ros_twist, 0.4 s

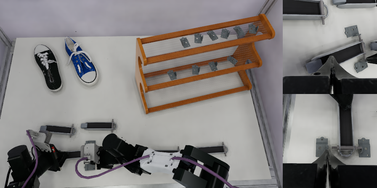R 167 146 31, -3 86 -51, 100 3 0, 2. L 203 249 34, 68 -46 -57, -23 -87 43, 0. Camera 7 2 1003, 41 -5 -91, -4 -100 4

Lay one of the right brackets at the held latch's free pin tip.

right_twist: {linear: {x: -0.001, y: 0.000, z: 0.000}, angular: {x: 0.00, y: 0.00, z: 0.00}}
right_gripper: {position: 0.000}
left_twist: {linear: {x: 0.000, y: 0.000, z: 0.000}, angular: {x: 0.00, y: 0.00, z: 0.00}}
left_gripper: {position: 0.000}
